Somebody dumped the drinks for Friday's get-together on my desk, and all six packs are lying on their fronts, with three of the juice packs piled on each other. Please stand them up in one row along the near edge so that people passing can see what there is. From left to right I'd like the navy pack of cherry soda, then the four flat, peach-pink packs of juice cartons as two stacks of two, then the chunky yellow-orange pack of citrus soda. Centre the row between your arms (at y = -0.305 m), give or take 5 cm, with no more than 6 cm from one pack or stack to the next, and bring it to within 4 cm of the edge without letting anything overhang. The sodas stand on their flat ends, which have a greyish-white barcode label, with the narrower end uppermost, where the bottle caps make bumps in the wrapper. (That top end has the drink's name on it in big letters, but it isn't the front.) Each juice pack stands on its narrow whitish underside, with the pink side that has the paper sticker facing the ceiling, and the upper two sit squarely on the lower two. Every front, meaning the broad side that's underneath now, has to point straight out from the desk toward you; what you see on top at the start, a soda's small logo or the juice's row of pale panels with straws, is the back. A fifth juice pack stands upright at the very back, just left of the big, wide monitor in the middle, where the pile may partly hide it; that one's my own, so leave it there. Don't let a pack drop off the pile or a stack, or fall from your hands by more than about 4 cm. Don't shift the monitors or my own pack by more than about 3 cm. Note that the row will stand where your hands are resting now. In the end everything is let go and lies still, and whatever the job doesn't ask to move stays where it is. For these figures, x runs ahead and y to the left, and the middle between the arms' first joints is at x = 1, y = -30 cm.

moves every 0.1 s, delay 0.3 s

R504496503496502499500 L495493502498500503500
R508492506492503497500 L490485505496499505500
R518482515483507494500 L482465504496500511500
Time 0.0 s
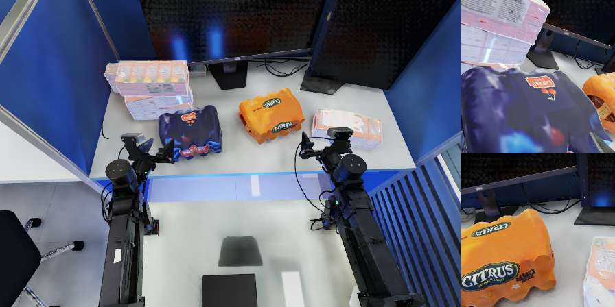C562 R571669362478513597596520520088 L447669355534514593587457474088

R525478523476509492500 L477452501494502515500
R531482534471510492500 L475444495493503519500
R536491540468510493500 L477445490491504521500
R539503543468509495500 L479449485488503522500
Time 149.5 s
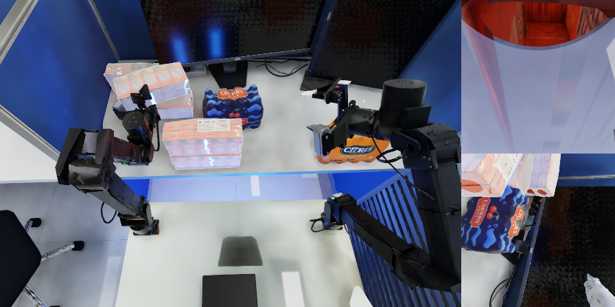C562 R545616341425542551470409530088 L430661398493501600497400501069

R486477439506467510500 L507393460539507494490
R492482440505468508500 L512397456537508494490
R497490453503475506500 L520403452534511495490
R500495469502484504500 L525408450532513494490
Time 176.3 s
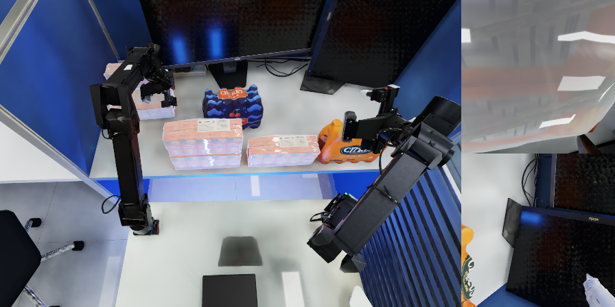C562 R587628353483551585490414550087 L445692419521596521481483597072

L503481482497518504512
L496486481499527508512
L488492485502534511507
L481494492505537512500
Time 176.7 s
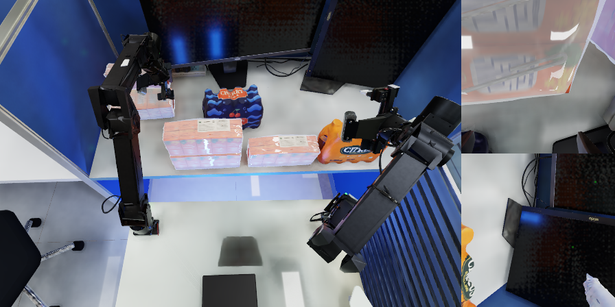C562 R587628353483551585490414550087 L444682418518597519488483598075

L475496500507539512500
L473497506508540511500
L472497511508541512500
L471497514508541512500
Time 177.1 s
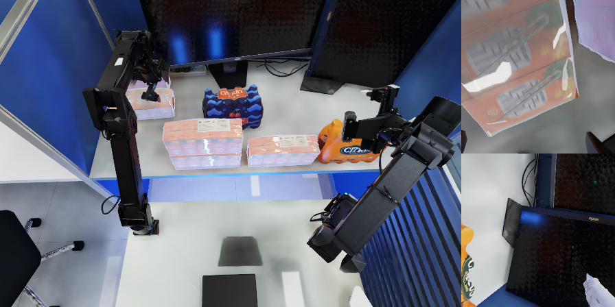C562 R587628353483551585490414550087 L435680415507598516530482594084

L472500518506541513500
L473505521505541513500
L478512523504540512500
L483515527504539510500
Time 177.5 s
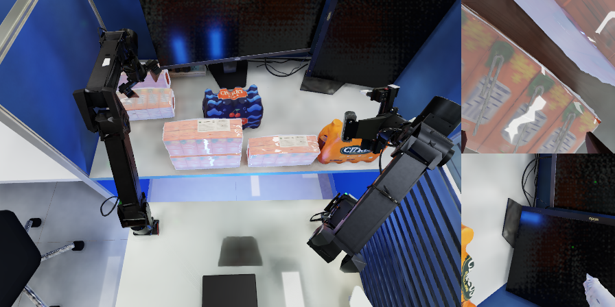C562 R587628353483551585490414550087 L419679418498597523574486566084

L493515524504530506500
L502512518503522503500
L510504512503513499500
L513500507502506497500
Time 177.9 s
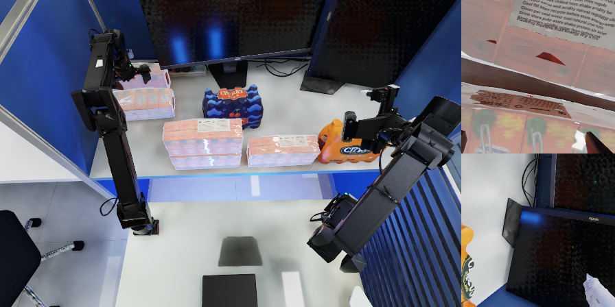C562 R587628353483551585490414550087 L406685426492596529597500526084

L514499505502503495500
L514499504502502495500
L515499504501502495500
L516499503501502495500
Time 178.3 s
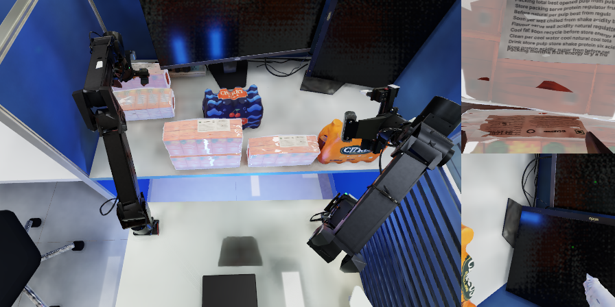C562 R587628353483551585490414550087 L404687428492595531599505513084

L512499501501501496500
L508500500500501497500
L504497502
L502497501
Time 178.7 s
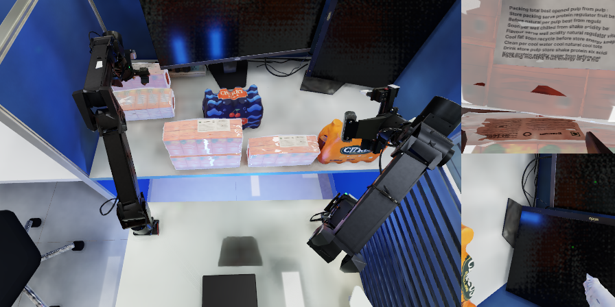C562 R587628353483551585490414550087 L405687429494595531599502512084

hold
hold
hold
hold
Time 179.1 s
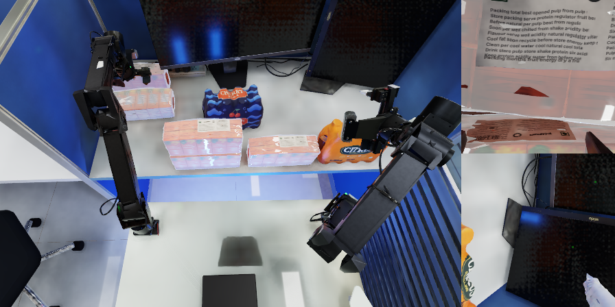C562 R587628353483551585490414550087 L406687429496595532599500511084

L500503500
L500506501
L499514504
L499520506
L500521502498499500500
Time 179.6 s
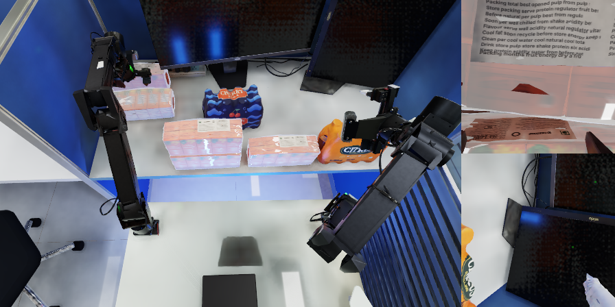C562 R587628353483551585490414550087 L406688429496595531599500511084

L500520498496499499500
L500518489493499499500
L502519481490500499500
L503519476490500499500
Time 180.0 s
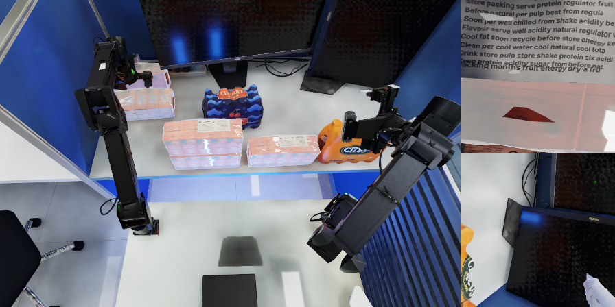C562 R587628353483551585490414550087 L406693430496595532599500511084

L503519472489500498500
L504518468488501498500
L504518466488501499500
L504518464489501499500
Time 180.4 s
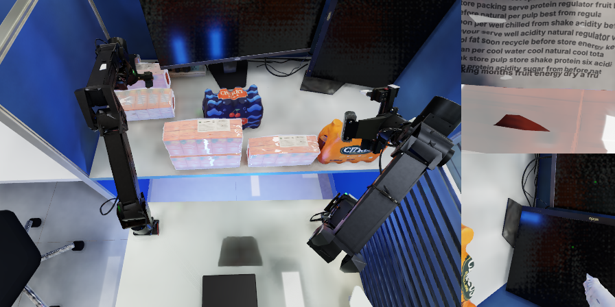C562 R587628353483551585490414550087 L407693430496594533599500512084

L504518464489502499500
L503517462490503499500
L502515461490503500500
L502515458490503500500
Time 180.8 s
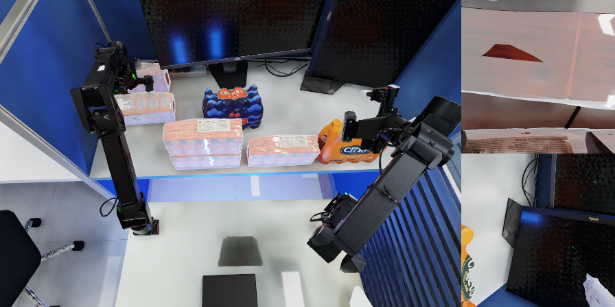C562 R587628353483551585490414550087 L408694425497595532599499511084

L502514457491503500500
L502513456491504500500
L501513456491504501500
L501512457492504501500
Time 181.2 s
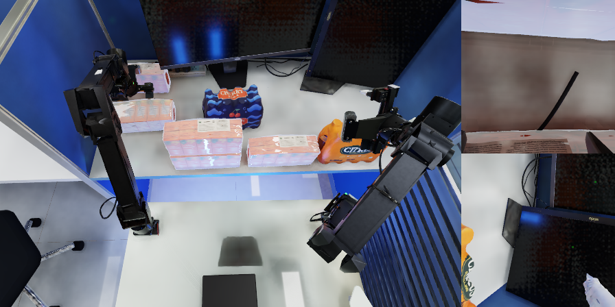C562 R587628353483551585490414550087 L410694416499595531600498509084

L501511457492504501500
L500511457492505500500
L500511457492505500500
L500511457492505501500
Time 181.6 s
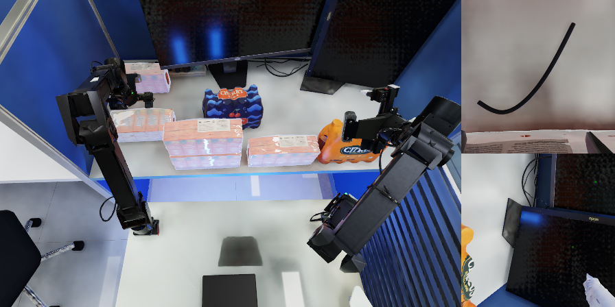C562 R587628353483551585490414550087 L411694405500595531600498505084

L500511457492505501500
L499511457492505501500
L499511457492505501500
L499511456492505501500
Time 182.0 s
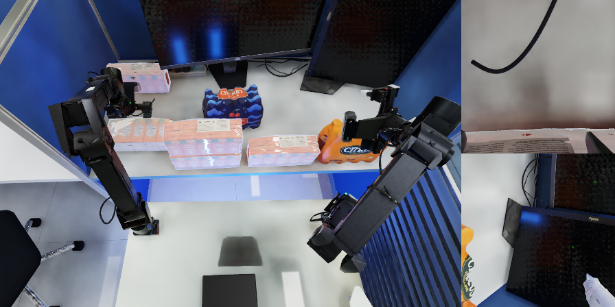C562 R587628353483551585490414550087 L412694394502595531600498500084

L498511456492505501500
L498511456492506501500
L498511455492506501500
L497511456491506501500
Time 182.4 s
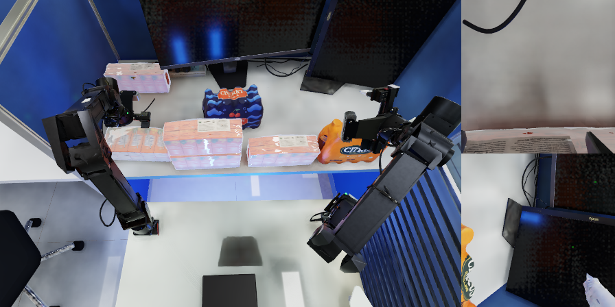C562 R587628353483551585490414550088 L413694384504595532600498495084

L497511457491506501500
L497510459492505501500
L497510461492505501500
L497511465492505501500
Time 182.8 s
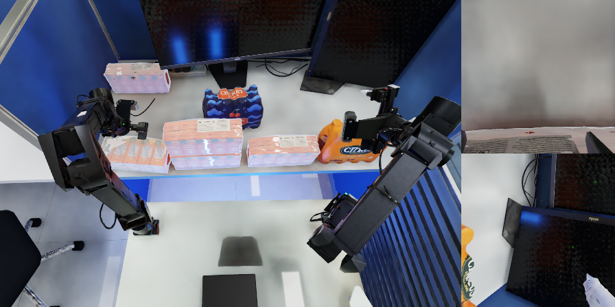C562 R587628353483551585490414550088 L413693373506594532599498489084

L497511467492505501500
L497510469492505502500
L497510470492505502500
L497510473492504502500
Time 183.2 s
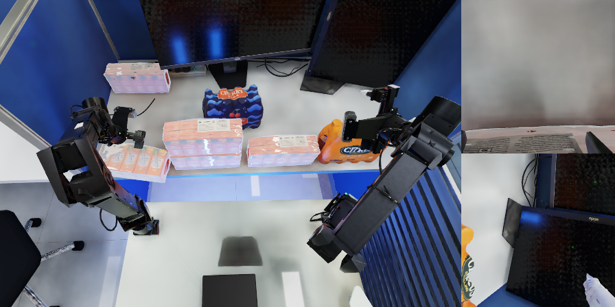C562 R587628353483551585490414550088 L412693366508594534599497484084

L497510476492502502500
L497511480491502502500
L497511482491501502500
L497511483491501502500
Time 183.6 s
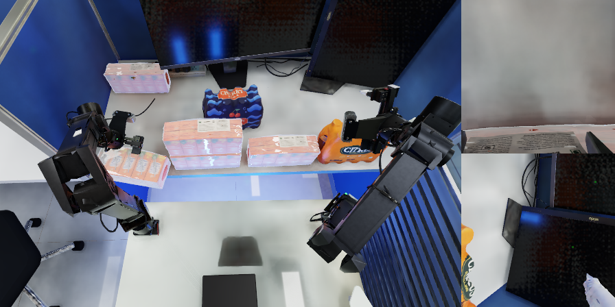C562 R587628353483551585490414550088 L412692362509593535598498480084

L497511483491500502500
L497511483491500502500
L497510484492500502500
L497510484492500502500
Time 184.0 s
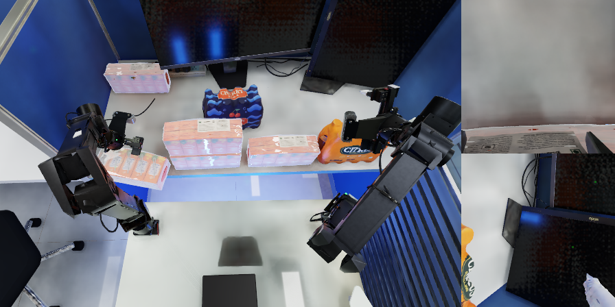C562 R587628353483551585490414550088 L412692361510593535598498479084

L497510484492500502500
L497510484492500502500
L497510484492500502500
L497510484492500502500
L497510484492500502500
L497510485492500503500
L497510485492500503500
L497510484492500503500
L497510485492500503500
L497510485492500502500
L497510485492500502500
L497510485492500502500
L497510485492500502500
L497509487493500502500
L497508489494500503500
L497506492496500503500
L496505495497500503500
L496504497498500502500
L496503498
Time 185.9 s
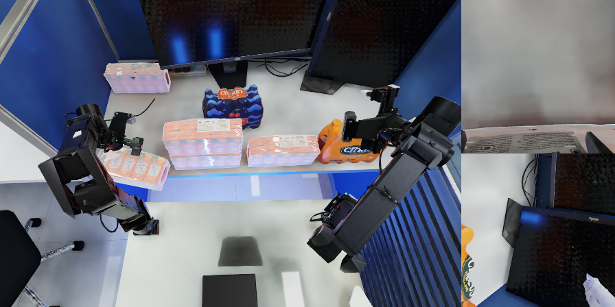C562 R587628353483551585490414550088 L412692361510593535598497478084

L497504497498500502500
L497504497498500502500
L497504497498500502500
L497504497498500502500
L497504497498500502500
L497504497498500502500
L497503497498500502500
L497503497498500502500
L497503496497500502500
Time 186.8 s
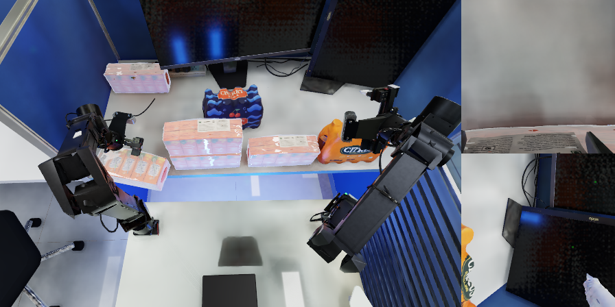C562 R587628353483551585490414550088 L412692361510593535598498478084

L497502497
L497502497
L498502497
L498502497
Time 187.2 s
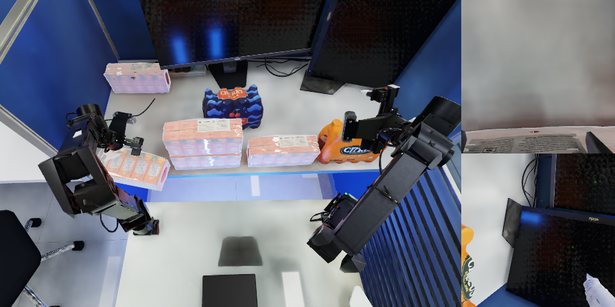C562 R587628353483551585490414550088 L412693361509593535598498478084

L498501497
L498501497
L498502497
L498501497
L498501497
L498501497
L498501497
L499501499
L500501502
L501497505
L502492508
L503481506
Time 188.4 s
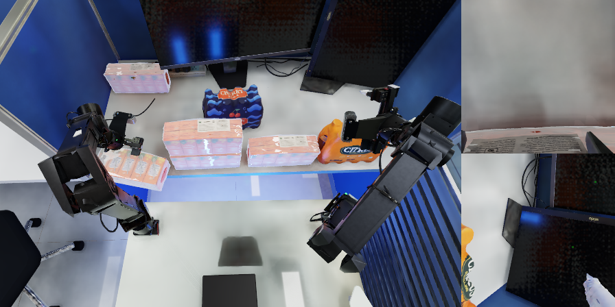C562 R587628353483551585490414550088 L411693361508594534597500478084

L504471505503500497500
L509462498506499493500
L512458492508497490500
L517460476510492485500
